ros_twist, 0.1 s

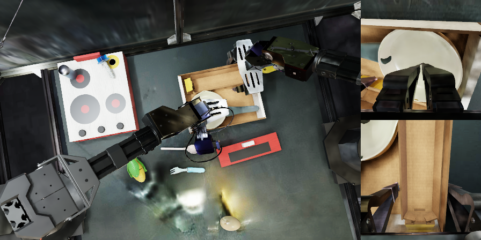R 287 -141 23, 1 19 -98, 100 3 1, 64. L 204 -42 18, 9 -31 -95, -1 95 -31, 0. Camera 131 54 767, 7 -2 -100, -19 -98 0

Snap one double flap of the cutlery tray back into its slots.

right_twist: {linear: {x: 0.016, y: 0.000, z: 0.001}, angular: {x: 0.04, y: -0.01, z: -0.01}}
right_gripper: {position: 0.051}
left_twist: {linear: {x: -0.004, y: 0.000, z: 0.000}, angular: {x: -0.01, y: 0.02, z: -0.04}}
left_gripper: {position: 0.000}
